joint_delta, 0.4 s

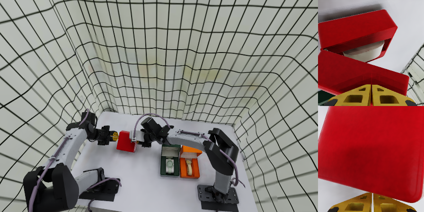R joints 59 109 74 -15 -13 -38, 224 135 95, 12 67 -73, 96 10 25, 0. L joints 14 65 44 -56 38 -74, 223 262 123, 33 -54 -77, 92 1 39, 0. Camera -110 7 793, 66 3 -75, 6 -100 2

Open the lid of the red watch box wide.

R594439462560641394500 L588402414532642665500
